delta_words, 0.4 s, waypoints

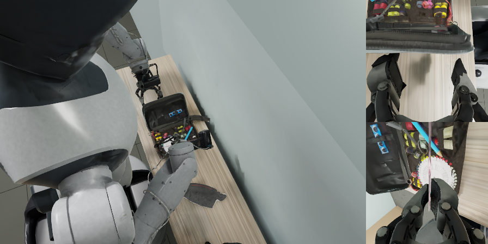R -21 901 390, -8 81 58, 22 58 -78, 2. L -132 910 582, 32 58 -75, -92 0 -40, 69. Camera 982, 0 88 48, 100 0 0

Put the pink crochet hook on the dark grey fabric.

R right 26 down 2 near 62 tipnear 1 cw 8 tipleft 1 close 2 L left 5 down 16 away 11 tipaway 1 close 1
